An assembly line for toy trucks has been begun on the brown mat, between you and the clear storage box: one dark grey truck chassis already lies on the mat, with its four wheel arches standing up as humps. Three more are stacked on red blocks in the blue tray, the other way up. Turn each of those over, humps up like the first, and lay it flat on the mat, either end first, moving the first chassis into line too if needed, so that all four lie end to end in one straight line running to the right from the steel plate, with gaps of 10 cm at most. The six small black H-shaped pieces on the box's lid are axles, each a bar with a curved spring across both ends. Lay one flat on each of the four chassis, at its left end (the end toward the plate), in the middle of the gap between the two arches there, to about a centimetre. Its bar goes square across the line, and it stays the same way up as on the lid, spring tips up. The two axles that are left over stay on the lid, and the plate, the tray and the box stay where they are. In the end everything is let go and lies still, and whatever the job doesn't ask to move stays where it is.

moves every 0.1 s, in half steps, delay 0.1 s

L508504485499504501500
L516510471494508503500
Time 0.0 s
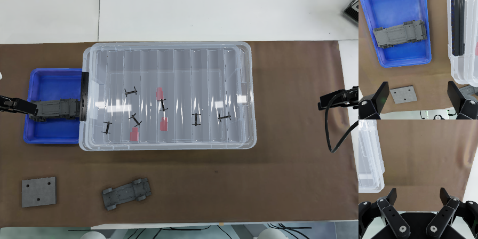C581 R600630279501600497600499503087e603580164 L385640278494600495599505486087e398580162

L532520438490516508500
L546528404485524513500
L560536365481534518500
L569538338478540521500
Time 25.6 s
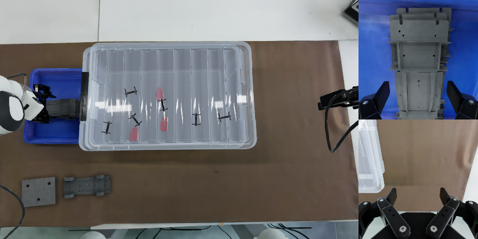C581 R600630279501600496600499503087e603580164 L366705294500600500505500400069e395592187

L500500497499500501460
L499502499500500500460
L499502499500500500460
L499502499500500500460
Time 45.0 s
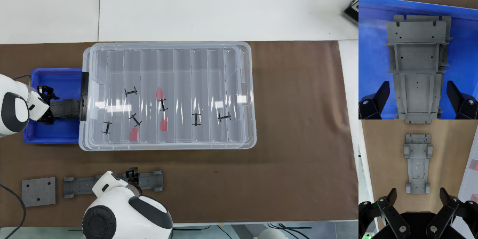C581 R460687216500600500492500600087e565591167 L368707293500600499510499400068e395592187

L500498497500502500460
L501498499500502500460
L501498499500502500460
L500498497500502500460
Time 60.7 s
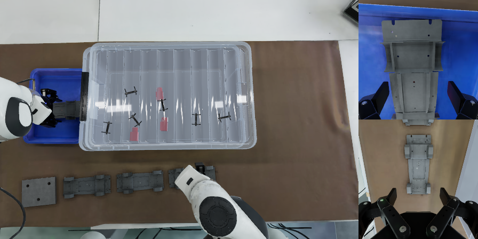C581 R515687220500600500492500600087e597577145 L370709291500600500505500400087e394591186

L502494507
L499496504
hold
hold
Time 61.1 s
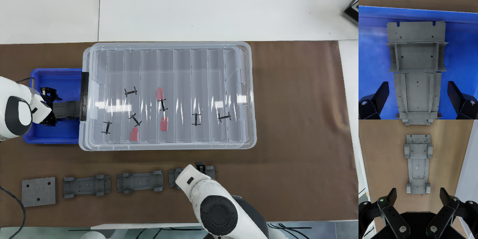C581 R516687221499600500492500600087e597577145 L370708292500600501505501400087e394591186

L500502497
L501500496
L501500496
L500498497
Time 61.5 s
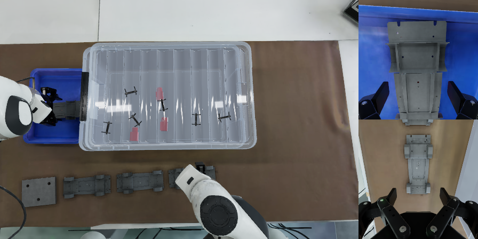C581 R515687221499600500492500600087e597577145 L370709292500600500505500400087e394591186

hold
hold
hold
hold
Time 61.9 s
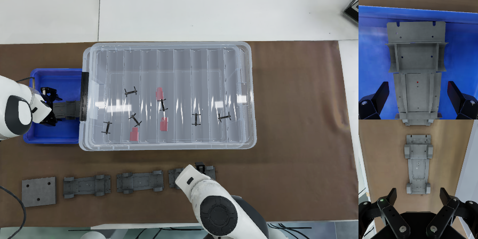C581 R515687221499600500492500600087e597577145 L370708292501600500505500400087e394591186

hold
L499500499500500500460
L499500499500500500460
L500500497500500500460
L501500499500500500460
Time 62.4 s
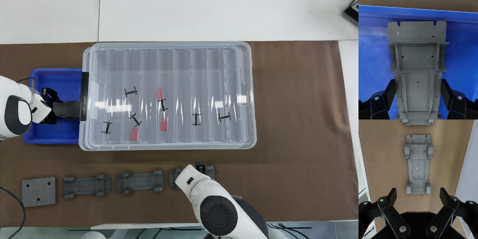C581 R515687221499600500492500600087e597577145 L370708292501600500505500400067e394591186

L501500499500500500460
L501500499500500500460
L501500499500500500460
hold
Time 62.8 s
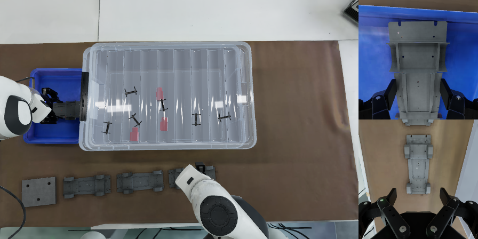C581 R515687221499600500492500600087e597577145 L370708292501600500505500400067e394591186

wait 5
L501484499
L501466499
L501426499
L499388499
L498346496
L497320494
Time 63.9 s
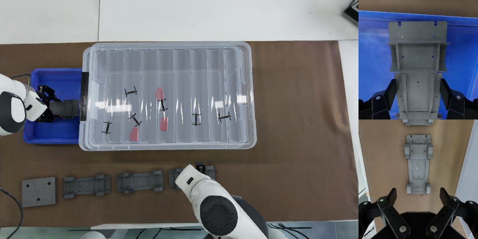C581 R515687221499600500492500600087e597577145 L371698292502600499504499400067e394589183

R497492500500500506500 L497308492
R494482500499500513500 L497308489
R490462499498500526500 L514320478501498496490
R487442502500498538500 L531332466501496484490
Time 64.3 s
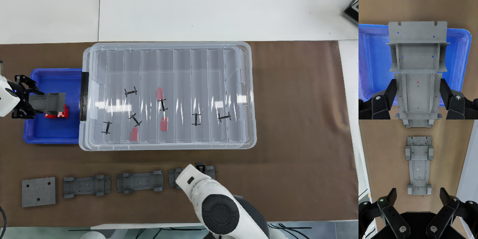C581 R514686220495600497493502600087e599577143 L373669291504600500503500400067e395585175

R486422504501498552500 L568364446503494467490
R489410501503498562500 L596390430503494452490
R491406498503498568500 L616422414504496442490
R493406496503500568500 L627444402505498437490
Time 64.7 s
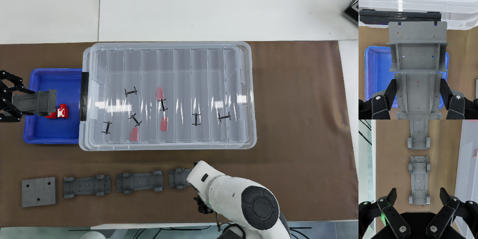C581 R509673221465594493492504600087e606577139 L387649284528596501505499400067e395581166

R493412502503502568500 L633460392505496435490
R490418508503502568500 L635466384505496435490
R490424518505502566500 L636466380505496435490
R487430526503502565500 L637466379507496433490
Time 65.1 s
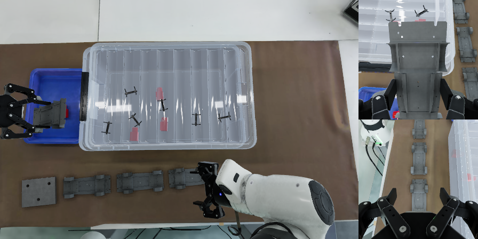C581 R506658222433574492491503600087e615578135 L409642272561580503505500400067e396578154

R485436538502504564500 L640466381505494435490
R484440545500504565500 L644468382505494435490
R483444552499504564500 L650472388505494437490
R482448559499502564500 L656474393504496439490
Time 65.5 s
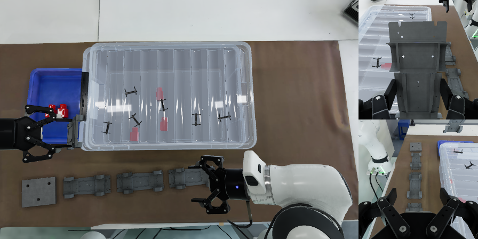C581 R502644228409540492492501600087e620579139 L434633257588548506506501400067e397577138

R472454566497500562500 L658478403503496443490
R463456574499500561500 L658482412503494446490
R427468569500502548500 L652488425502494453490
R395482559500502535500 L644492433502494459490
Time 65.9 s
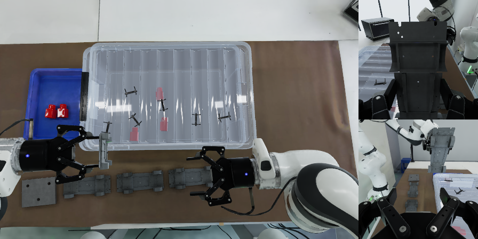C581 R499635235401508492492501600087e616579146 L456628247598520506506501400067e397577130

R379502536502500518500 L620498445501494466490
R375514519502500507500 L600500455500494473490
R393520511 L569506465499494483490
R413518507 L550506472501494490490
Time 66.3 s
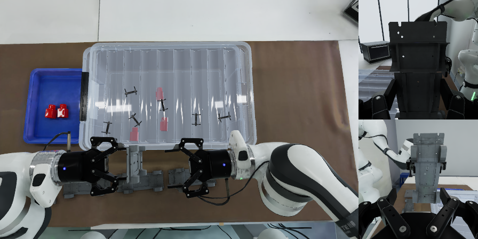C581 R480633237400497491490501600087e604578155 L475625241600500506506500400067e397578127

R438516512503502494500 L527508479
R457516515503504494500 L512510484
R475518515503506494500 L503512484
R487520515503506494500 L502514486499496504490
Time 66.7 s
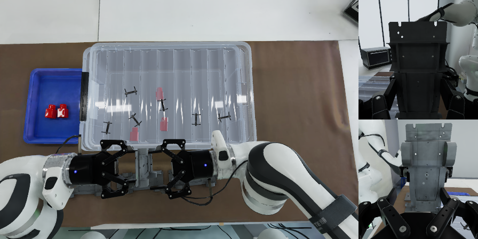C581 R474632237401497490490500599087e599578157 L477625241600498507507501400067e397578127

R489520512503506494500 L502514483
R489520512503504494500 L503512481
R491520510503504494500 L503512484
R491522510503504494500 L502508486
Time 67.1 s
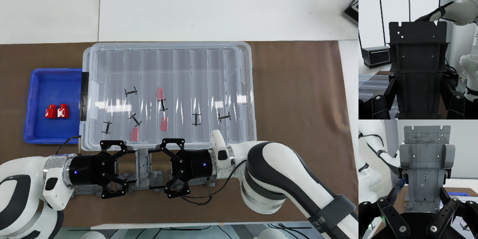C581 R474633238401498490490500600087e598579157 L477626240600499508508501400067e396578126

R492520509503504494500 L501502490
R495514509 L500500497
R499508507
R502502504 L500500506
